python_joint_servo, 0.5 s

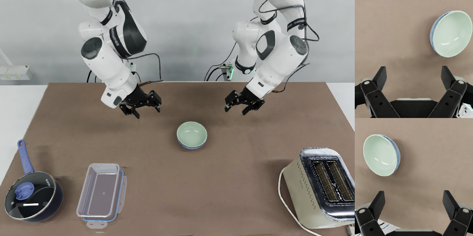R joints 5 4 13 -110 23 117 5, 539 -134 205, -3 36 -93, 7 -93 -36, 87. L joints -11 -6 -6 -123 -24 122 -5, 514 215 182, 2 -36 -93, 6 -93 36, 84. Camera 1054 -33 888, -59 1 -81, 1 100 1
right.servo_j([0.094, 0.073, 0.225, -1.911, 0.403, 2.041, 0.091])
right.gripper.move(0.087)
left.servo_j([-0.190, -0.097, -0.108, -2.151, -0.427, 2.128, -0.087])
left.gripper.move(0.084)

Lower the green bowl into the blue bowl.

finish()
